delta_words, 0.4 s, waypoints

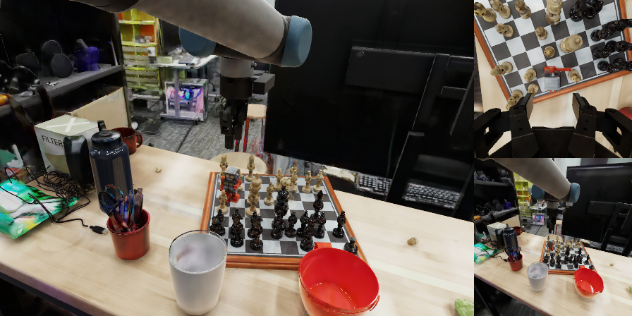R 6 309 690, 0 100 0, -33 0 -94, 50. Camera 514, 2 47 88, 100 -4 0

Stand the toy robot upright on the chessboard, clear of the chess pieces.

done
